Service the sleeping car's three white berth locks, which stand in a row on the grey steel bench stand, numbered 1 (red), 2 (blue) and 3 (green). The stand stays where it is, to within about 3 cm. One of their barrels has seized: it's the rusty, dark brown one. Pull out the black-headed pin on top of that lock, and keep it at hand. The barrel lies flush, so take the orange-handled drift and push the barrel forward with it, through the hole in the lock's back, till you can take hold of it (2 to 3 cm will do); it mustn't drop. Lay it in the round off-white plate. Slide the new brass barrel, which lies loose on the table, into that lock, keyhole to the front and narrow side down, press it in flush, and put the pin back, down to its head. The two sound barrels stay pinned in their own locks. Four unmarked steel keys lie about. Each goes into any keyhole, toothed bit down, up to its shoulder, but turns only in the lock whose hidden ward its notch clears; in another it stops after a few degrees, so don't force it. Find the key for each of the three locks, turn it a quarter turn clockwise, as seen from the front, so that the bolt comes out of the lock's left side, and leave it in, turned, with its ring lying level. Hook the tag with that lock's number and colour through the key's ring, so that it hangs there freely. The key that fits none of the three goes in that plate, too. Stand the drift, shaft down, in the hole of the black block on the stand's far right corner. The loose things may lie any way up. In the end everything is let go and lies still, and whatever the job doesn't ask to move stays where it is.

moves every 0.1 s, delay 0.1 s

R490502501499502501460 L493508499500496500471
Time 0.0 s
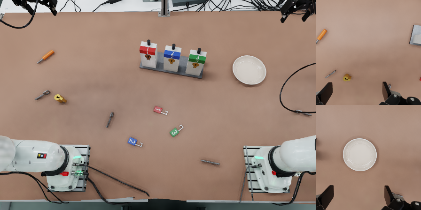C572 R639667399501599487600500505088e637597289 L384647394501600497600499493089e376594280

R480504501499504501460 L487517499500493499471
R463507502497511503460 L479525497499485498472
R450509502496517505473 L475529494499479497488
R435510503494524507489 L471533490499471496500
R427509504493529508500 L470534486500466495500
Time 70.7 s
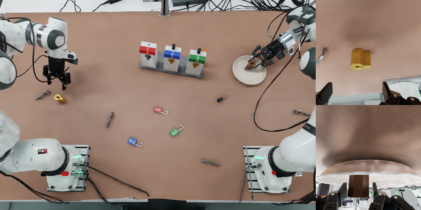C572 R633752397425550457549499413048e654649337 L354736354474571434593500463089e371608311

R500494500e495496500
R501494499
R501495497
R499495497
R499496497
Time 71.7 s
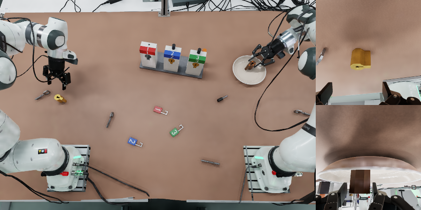C572 R633750397425550457550500413048e652648337 L354736354474571434593500463089e371608311

hold
hold
hold
hold
hold
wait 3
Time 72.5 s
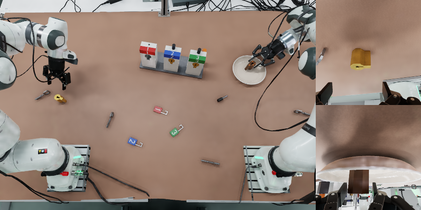C572 R633750397424549457549500413048e652648337 L354736354474571434593500463089e371608311

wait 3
R506495504 L498507495
R511489507 L496515489
R517482511 L495523483500498500500
R522476513 L493531479
R525466509 L493534480
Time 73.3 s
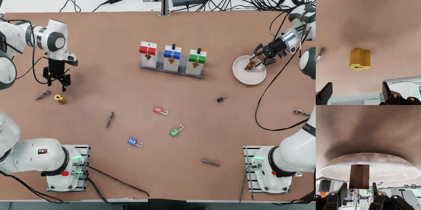C572 R635748398424550458549501413048e653647336 L354738352475570433593499464089e370608311

R526459504 L494536483
R520448489 L495532488
R513439475497500498500 L496529492
R505436462497499497500 L496524496
R499436452496499497500 L496521498501499503500
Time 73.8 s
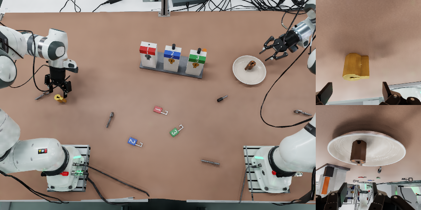C572 R641731398423549459548504413048e655640332 L352746346476570433593498465089e370609312

R494441450496499496500 L496517499501499503500
R491447450497499496500 L495516499501499503500
R490454456497498496500 L495514499
R490460462497498496500 L495514499
R493465472497499496500 L495513500
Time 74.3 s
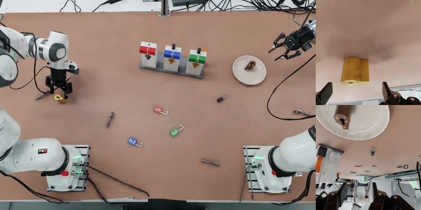C572 R639709384423548459548504413048e651620320 L352749345477570433594498465089e369610313

R495469480496499496500 L496512500
R499475486496499496500 L496512500
R502479489496499495500 L496511500
R504488491496499495500 L496510500
R505494493496499495500 L495507500
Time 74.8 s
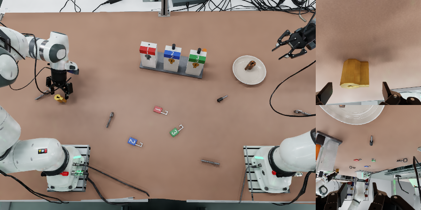C572 R636698379422548460548505413048e649612312 L352751345477571433594499466089e369611314

R505499494495498495500 L496504500
R505501495495498495500 L498500501
R505501496495498495500 L500498502
R505501496496498495500 L501497502
R505500498497499495500 L501497502
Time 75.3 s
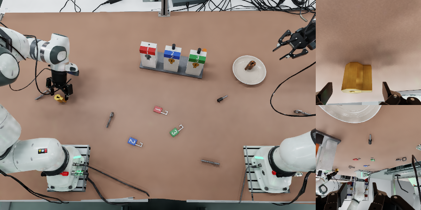C572 R636697378423548459548504413048e649611311 L351753345476570433594500466089e369612315

R504499500498499497500 L501497502
R503498502 L500497501
R502498503 L500497501
R502499502 L500497501
R501501502 L500497501
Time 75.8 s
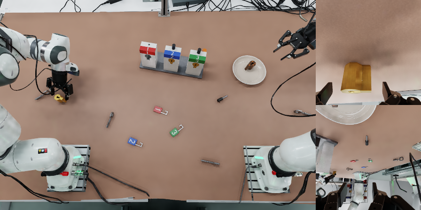C572 R636697377425550457549500413048e649611311 L351753345475570433594500466089e369612315

R501502501 L500497501
R500502501 L500498500
R500502501
R500502501
R500502501
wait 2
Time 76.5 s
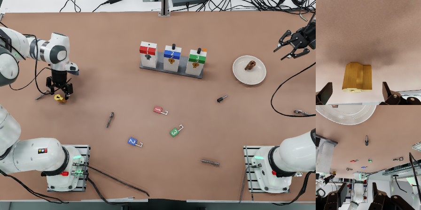C572 R637697377425550457549500413048e649611311 L351752346475571434594500466089e369612315

hold
hold
hold
hold
L500500499500500500460
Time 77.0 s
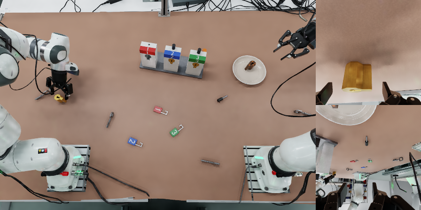C572 R637697377425550457550500413048e649611312 L351752345475570433594500466089e369612315

L500500500500500500460
L500500500500500500460
L500500500500500500460
L500500500500500500460
L500500500500500500460
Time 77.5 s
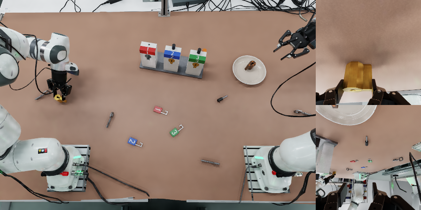C572 R637697377425550457550500413048e649611312 L351752345475570433594500466052e369612315

L500500500500500500460
L500500500500500500460
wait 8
L500489500
L500479500
L501465501501501500490
L503453502
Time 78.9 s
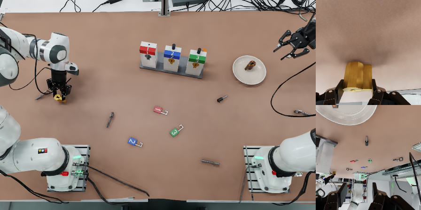C572 R637697377425550457550500413048e649611312 L351751345475570433594501466052e369611314

L517447510509507504490
L531445517516513507490
L552452523523519512490
L566458526528522516490
L578468527530523517490
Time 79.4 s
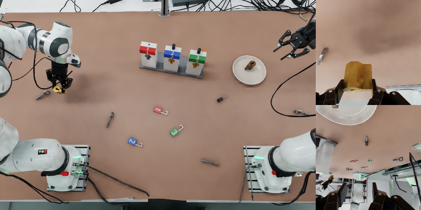C572 R637697377425550457550500413048e649611312 L360735353463577447589513457052e374603302

L582476527530523516490
L583484527528521515490
L583489528527520514490
L585494527526519513490
L588497528525519512490
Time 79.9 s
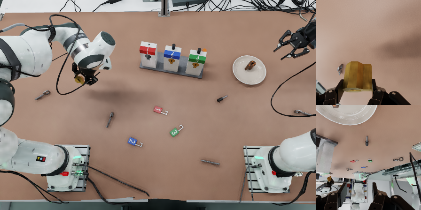C572 R637697378425550457550500413048e649611312 L392726362437577491568549445052e386598290

L592501527525518512490
L595503527524517513490
L597507525524517514490
L600510523525517515490
L600513519527518515490
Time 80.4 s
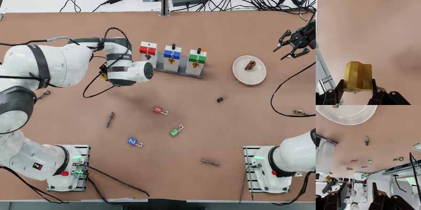C572 R637697378425550457550500413048e649611312 L424724368429562533544576452052e400604294

L600514516528519516490
L592515514528519516490
L584514513528518516490
L568512514527516515490
L555510516525515514490
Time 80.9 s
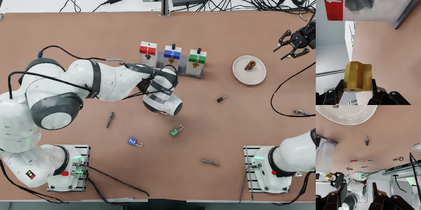C572 R637697377425550457550500413048e649611312 L458726372435530570517595474052e422621300

L543508521522513512490
L536506526520511511490
L526503533514506507490
L519502537509502505490
L513501535505500502490
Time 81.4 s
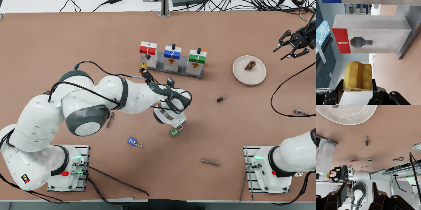C572 R637697377425550457550500413048e649611312 L472729378446504584502600496052e436636299

L510500532503499502490
L509501521
L508504513
L507506508499501503490
L506507506499501503490
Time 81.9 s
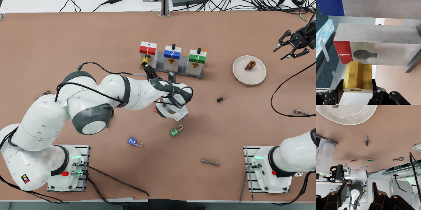C572 R637697377425550457550500413048e649611312 L474727386445501584503600501052e437640301

L505507506499501503490
L504506505
L503504504
L502502502
L502499501
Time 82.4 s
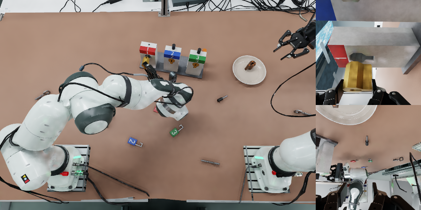C572 R637697377425550457550500413048e649611312 L475729388446500584500600500052e438642301

L502498499
L501497499
L501498498
L499498499
L498498499
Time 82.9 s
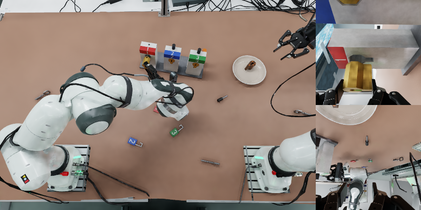C572 R637697377425550457550500413048e649611312 L476729388446500584500600500052e438643301

L498499500
L498499500
L498499499
L498499499
L499499499
L499499499
L498499499
L498499499
L499499499
L499499499
L499499499
L499501501
L499504503500499499490
L499505503
L500505505
L501505507
L501505508
L502505509
L503505509
L503505508
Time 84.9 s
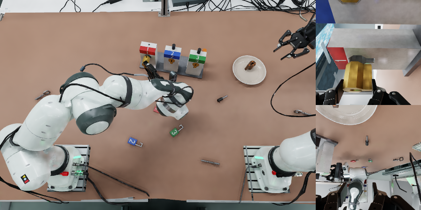C572 R637697377425550457550500413048e649611312 L475729389446500584500600500052e438643301

L504505507
L504505507
L503506507
L503506507
L503506507
L503506507
L504506507
L504506507
L503506506
L502506505
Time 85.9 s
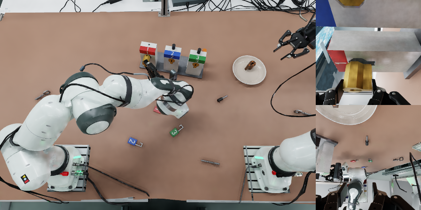C572 R637697377424550457549500413048e649611312 L476729391446500584501600500052e438643302

L501506503
L501504502
hold
hold
hold
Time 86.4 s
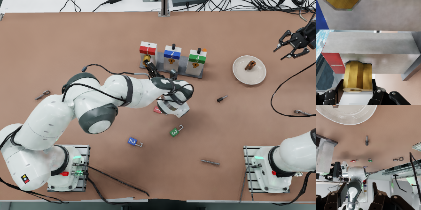C572 R637697377424550457549500413048e649611312 L476731392445500584501600500052e439645302

L500499500
L500499501
L501499501
L501499504
L502500506
L501500506
L501500508
